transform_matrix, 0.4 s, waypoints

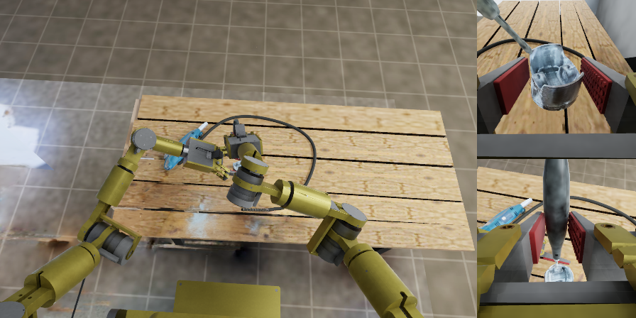R 611 -18 259, 65 14 -75, 21 -98 0, 24. L 558 -34 138, 0 -89 -45, -100 0 -1, 53. Camera 62 -40 1196, 45 1 -90, 5 -100 1
right matrix: 0.732 0.206 0.649 0.611 0.151 -0.978 0.140 -0.018 0.664 -0.005 -0.748 0.259; gripper: 0.024
left matrix: -0.008 -1.000 -0.001 0.558 -0.454 0.004 -0.891 -0.034 0.891 -0.007 -0.454 0.138; gripper: 0.053

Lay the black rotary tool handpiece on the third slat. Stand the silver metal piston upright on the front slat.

right matrix: 0.735 0.204 0.647 0.605 0.147 -0.979 0.142 -0.020 0.662 -0.010 -0.749 0.250; gripper: 0.013
left gripper: 0.042
